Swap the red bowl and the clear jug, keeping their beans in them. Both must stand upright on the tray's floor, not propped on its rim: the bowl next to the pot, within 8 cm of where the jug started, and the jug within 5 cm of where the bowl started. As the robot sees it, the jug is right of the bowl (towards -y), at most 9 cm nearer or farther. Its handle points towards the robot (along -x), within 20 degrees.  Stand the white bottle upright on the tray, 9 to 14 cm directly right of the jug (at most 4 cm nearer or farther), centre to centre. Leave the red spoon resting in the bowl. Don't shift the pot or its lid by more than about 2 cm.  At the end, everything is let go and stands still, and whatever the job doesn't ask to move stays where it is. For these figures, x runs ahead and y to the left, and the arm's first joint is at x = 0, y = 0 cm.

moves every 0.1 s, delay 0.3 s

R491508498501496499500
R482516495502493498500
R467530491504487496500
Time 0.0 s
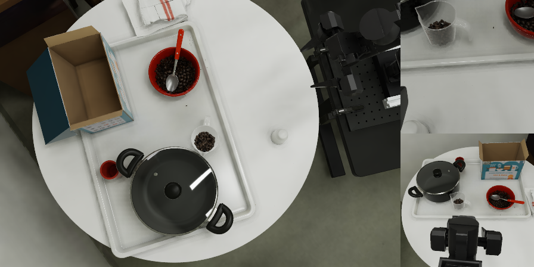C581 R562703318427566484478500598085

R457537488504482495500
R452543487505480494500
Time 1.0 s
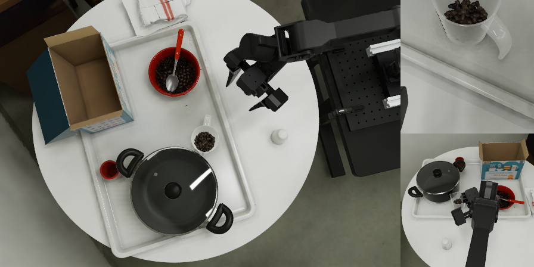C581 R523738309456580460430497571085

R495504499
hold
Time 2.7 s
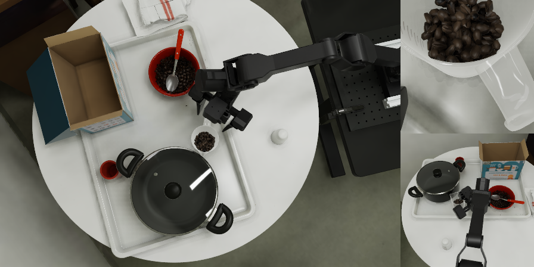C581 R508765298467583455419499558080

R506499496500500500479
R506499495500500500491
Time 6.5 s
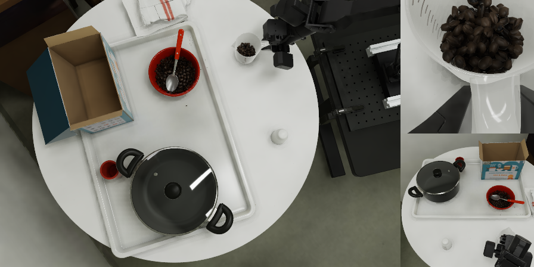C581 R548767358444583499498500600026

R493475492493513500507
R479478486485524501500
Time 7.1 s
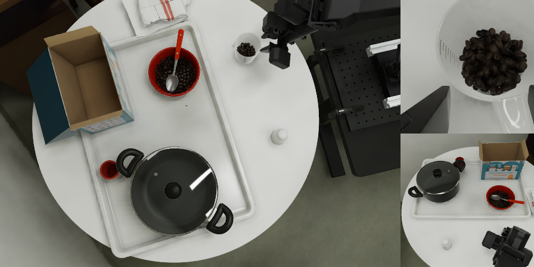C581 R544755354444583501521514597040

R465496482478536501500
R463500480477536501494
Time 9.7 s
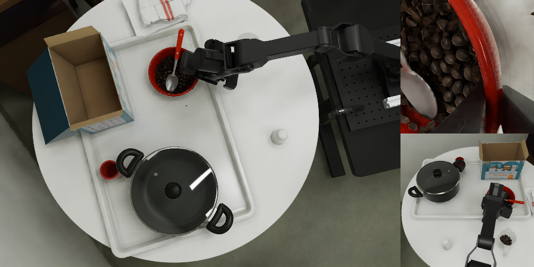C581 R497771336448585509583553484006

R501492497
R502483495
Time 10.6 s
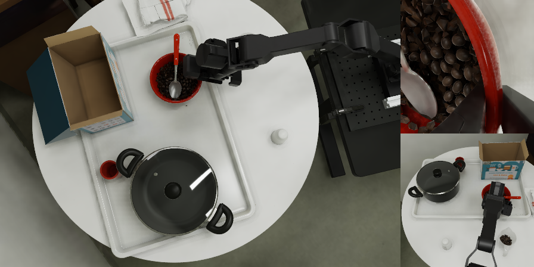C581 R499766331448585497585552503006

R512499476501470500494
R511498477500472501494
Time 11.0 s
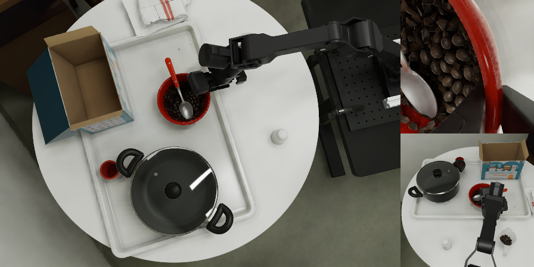C581 R504765321454586476577552537006

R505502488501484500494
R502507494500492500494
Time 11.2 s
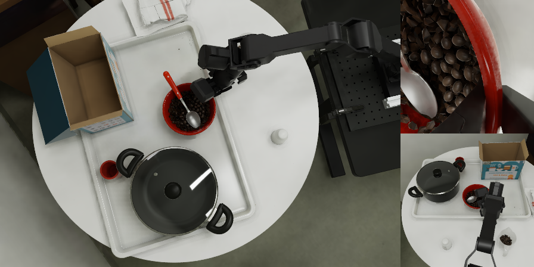C581 R506765317459585468568552551006

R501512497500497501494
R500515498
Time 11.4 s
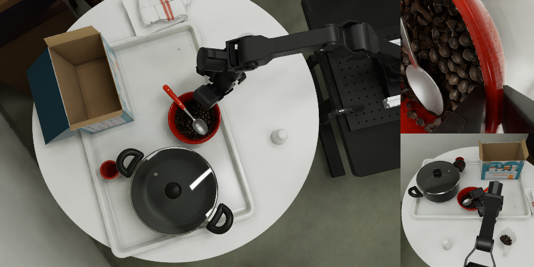C581 R507766313464585462560552561006

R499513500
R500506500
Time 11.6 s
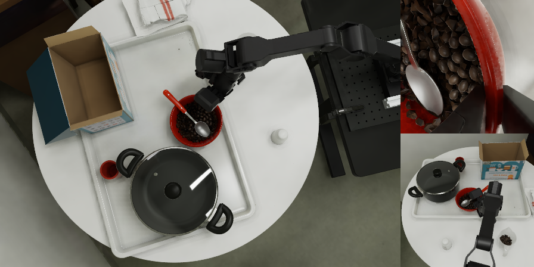C581 R508768312466586461557552564006

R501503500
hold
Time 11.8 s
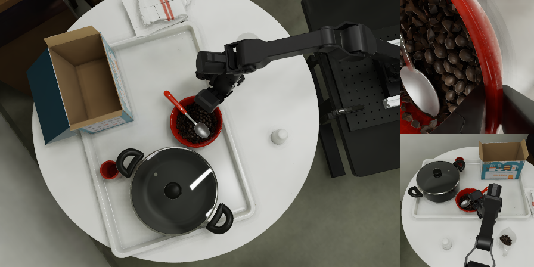C581 R508770312466585460557552563006

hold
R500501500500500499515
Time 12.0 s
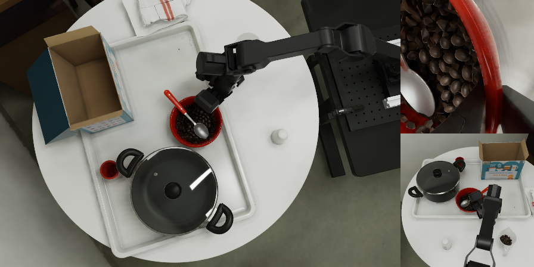C581 R508771312465585460557553563006

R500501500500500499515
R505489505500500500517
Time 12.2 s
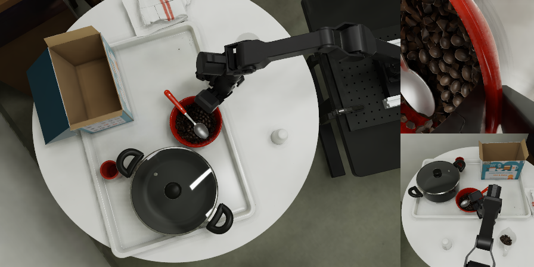C581 R508771312465585460557553563006

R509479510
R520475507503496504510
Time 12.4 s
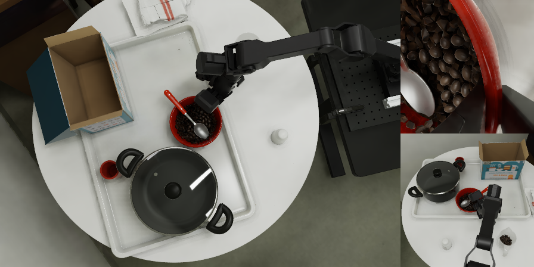C581 R508771312466585461557552563013

R530476504506492509510
R546484491512484517516
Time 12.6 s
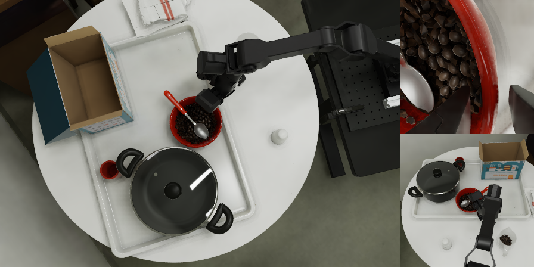C581 R509769313466585461557552563020

R557491483516479523511
R563495478519476525517
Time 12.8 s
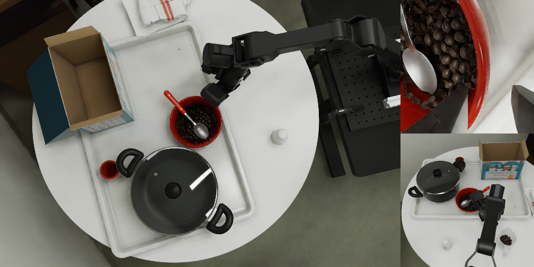C581 R513764315464585461553553566025

R563494480519476525511
R563492480519476526517
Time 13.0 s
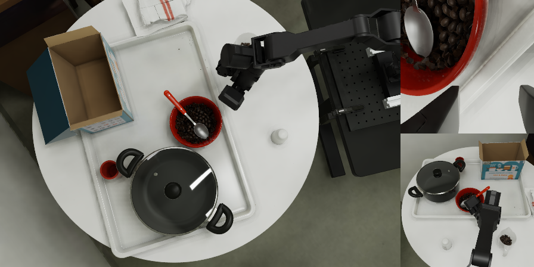C581 R523760313458583464537553576034

R563493479518476526510
R562492479518477526517
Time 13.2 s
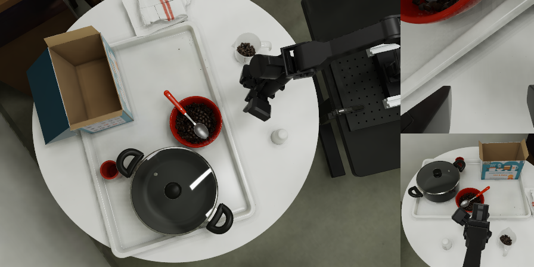C581 R536759308449579466514547587042

R562492479518477526511
R551494482515481521513
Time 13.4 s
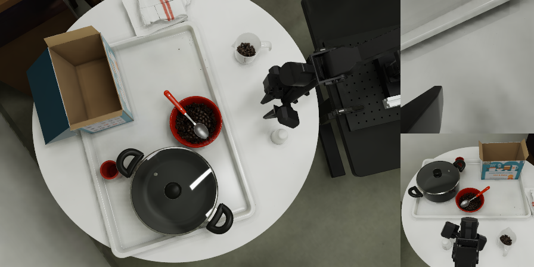C581 R549757304441573466491535593051

R539495486511485516507
R519497494506493508506
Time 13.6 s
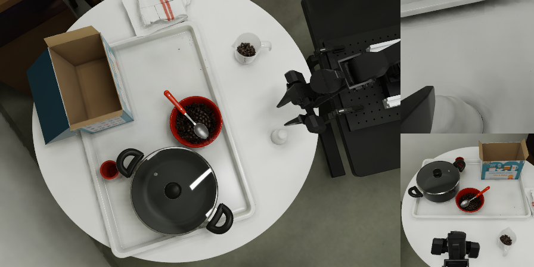C581 R561756299434566464470520593060

R506499498502498503500
hold
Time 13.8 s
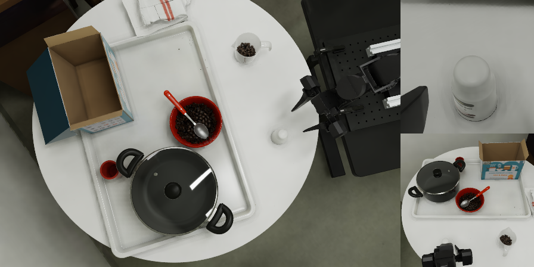C581 R571754296430560461455505589065

hold
hold
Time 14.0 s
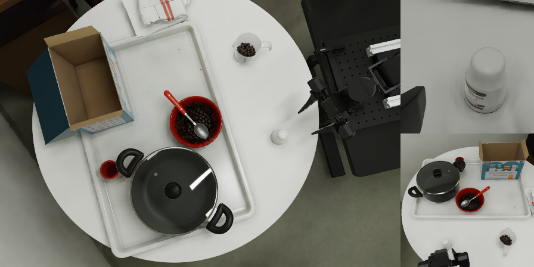C581 R575754295429558460451500587066

hold
R495508498
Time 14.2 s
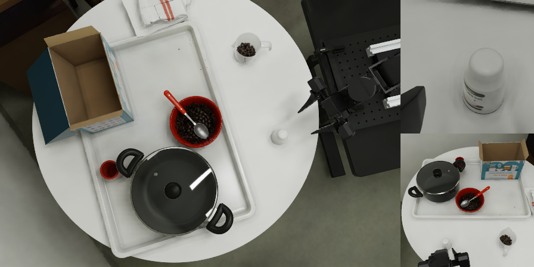C581 R574754295428557460452501588066

R491517495
R487525494
R486528493
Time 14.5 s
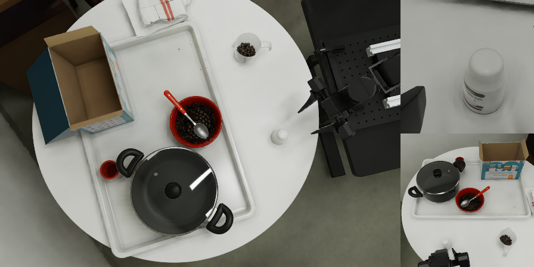C581 R574754295429558460452501588066

R485529492
R484528492
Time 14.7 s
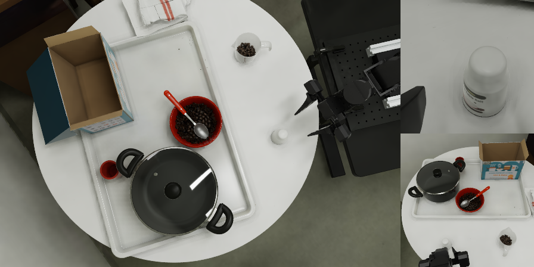C581 R572758294428558460452501588066

R483524492
R484519491
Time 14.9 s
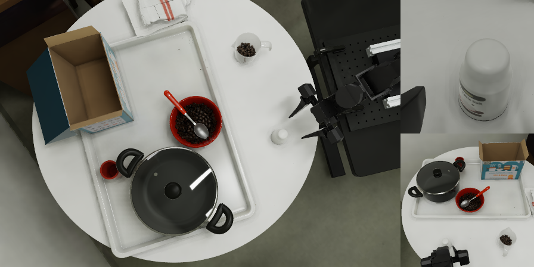C581 R569764293428558461452501588066

R486514491500500500494
R488511493500500500494
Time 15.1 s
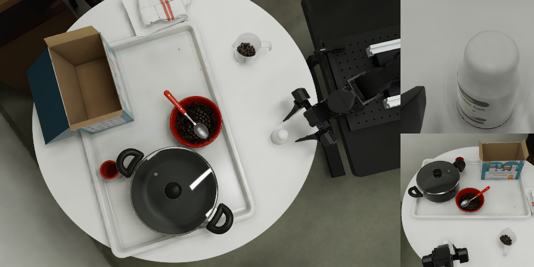C581 R566770291428558461452501588066

R493506496500500500460
R498502498500500500460
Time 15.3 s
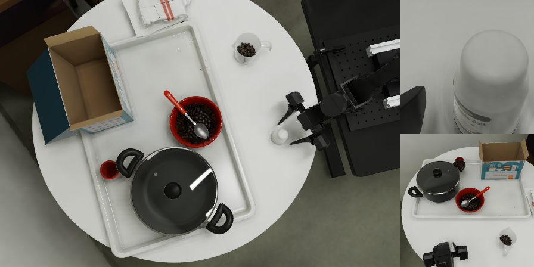C581 R563773289428558461452501588066

R500500499500500500460
R500500500500500500462
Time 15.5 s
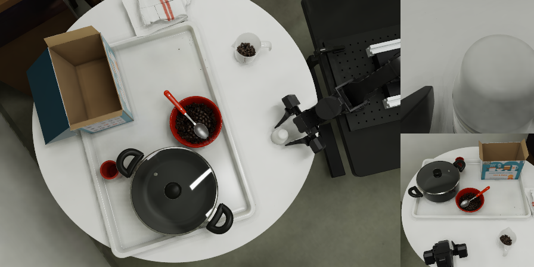C581 R561775288428558461452501588052

R500500500500500500462
R500500500500500500462
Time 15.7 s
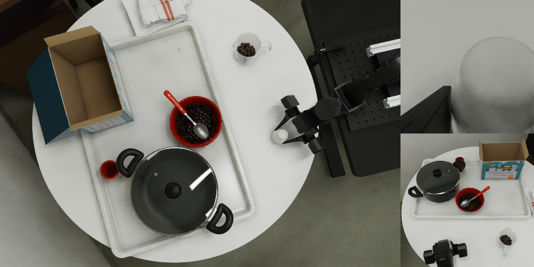C581 R560775288428558461452501588039

hold
hold
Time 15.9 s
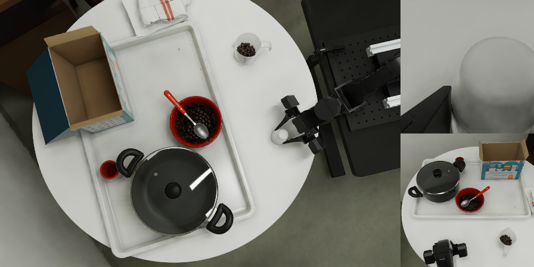C581 R560775288428558461452501588039

R498490502500502500490
R496480504500504500490
R483471516500508500490
R472467526500510500490
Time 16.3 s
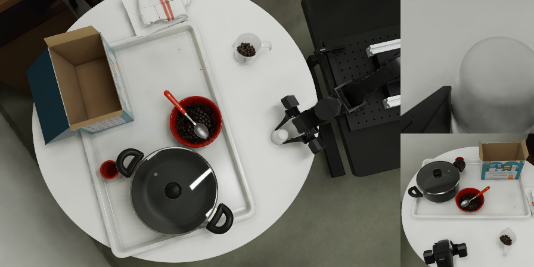C581 R560775288428558461452500588039

R459473537500511500490
R454484542500510500490
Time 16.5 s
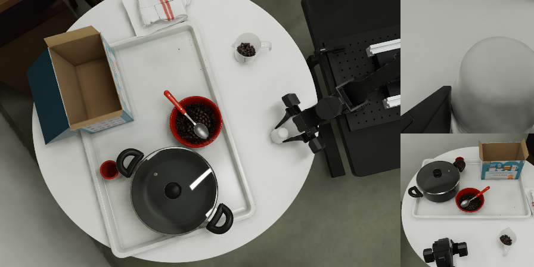C581 R559770289427558463455500590039

R450492545500510501490
R450496546500510500490
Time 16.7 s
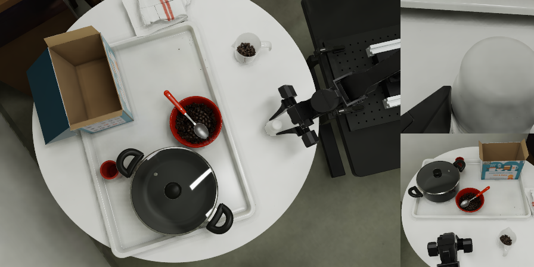C581 R552764295424558469463501593039

R450497546500511500490
R450497546500511500490
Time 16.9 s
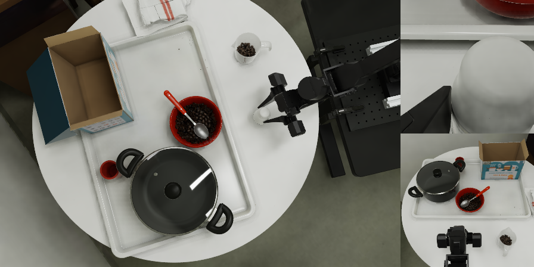C581 R543761304422558475470501595039

R450498545500510500490
R450497546500510501490
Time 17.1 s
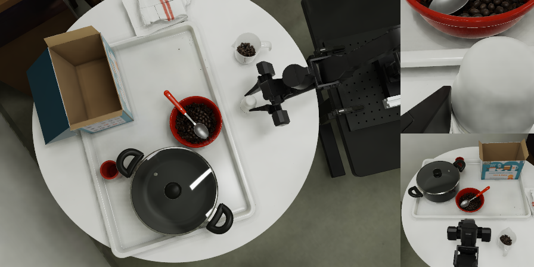C581 R533761313421558481477501597039

R450497546500511501490
R450498546500511500490
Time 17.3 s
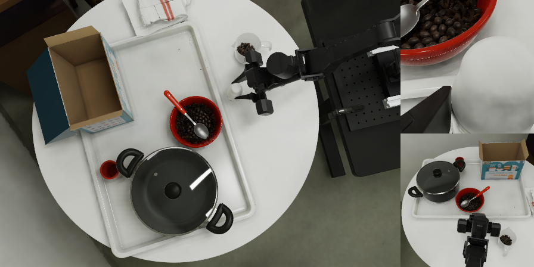C581 R523761323419558487484501599039

R450497546500511500490
R450496546500511500490
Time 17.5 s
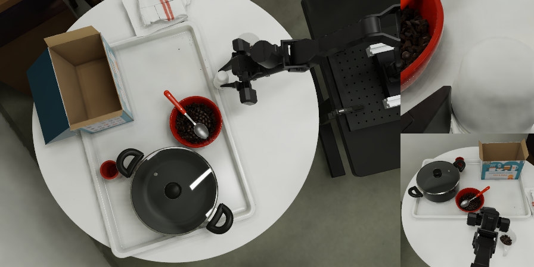C581 R513761332418557493491501600039

R453499544500510500490
R454501541500509500490
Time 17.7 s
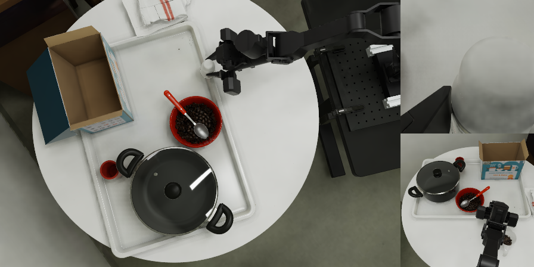C581 R502760341418558499499500600039

R466514531500506500490
R477524521500503500490
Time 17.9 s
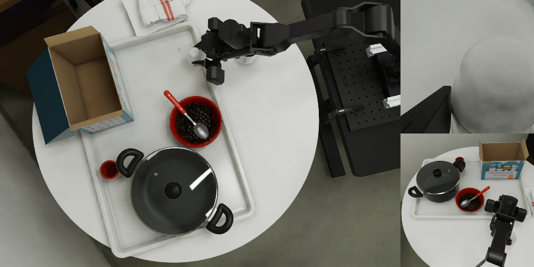C581 R492760350418558505506500600039

R488527511
R493523506
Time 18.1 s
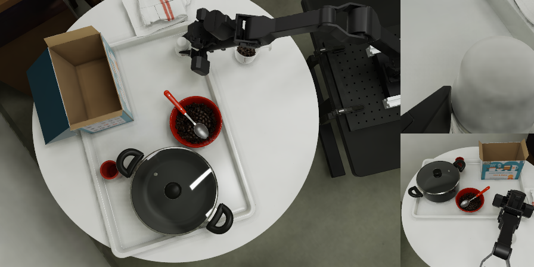C581 R484762358419558510512500599039

R496516503
R498513501
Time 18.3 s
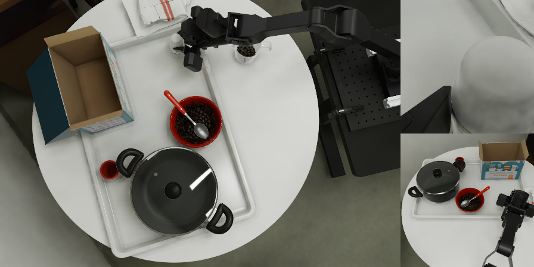C581 R480767361419558511514500599039

R500507500
R500502500
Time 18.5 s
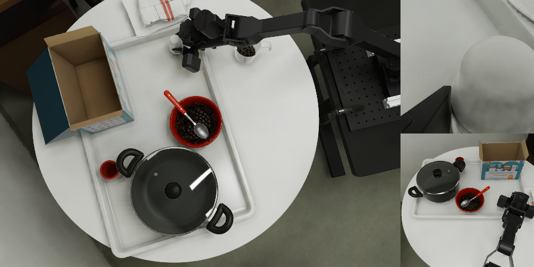C581 R479771362419558511514500599039

hold
hold
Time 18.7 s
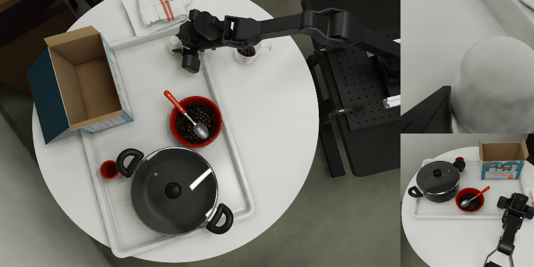C581 R479774363419558511514500599039

R500500500500500501522
R500500500500500500522
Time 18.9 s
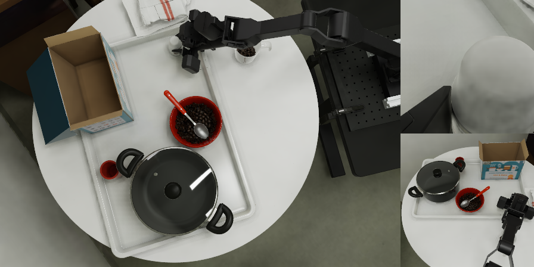C581 R479774363419558511514500599039

R508492499500500500524
R515482498500500500507
R525474497500500500508
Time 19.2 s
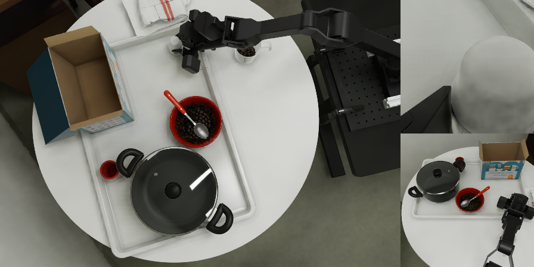C581 R479774363419558511514500599047

R531469496500500500508
R544474496500499497500
